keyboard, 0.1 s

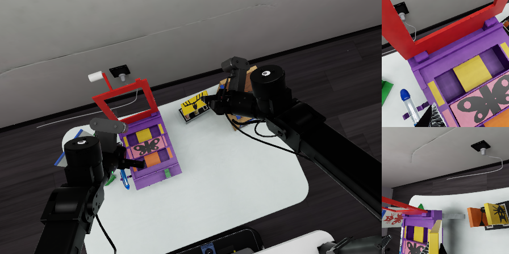R 47 591 212, -76 56 32, 64 72 26, 6. L -181 643 99, 9 82 56, 99 0 -16, 0. Camera 807, 1 97 23, 100 -1 0

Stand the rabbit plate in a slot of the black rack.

R> d9 f6 w7 i3 q1 l8 x6
